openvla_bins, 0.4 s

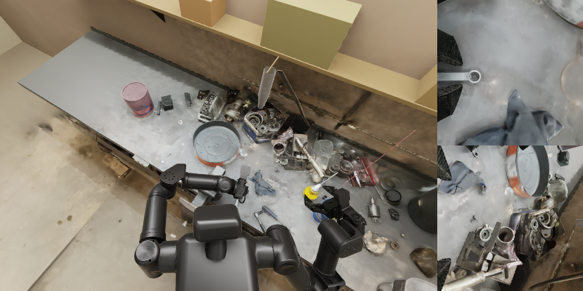R 436 205 1048, -29 -38 88, 92 -37 14, 95. L 131 263 1328, 12 19 97, 94 29 -17, 27. Camera 1302, -1 -49 -87

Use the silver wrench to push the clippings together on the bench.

128 128 128 128 128 128 255 129 127 128 128 128 128 72
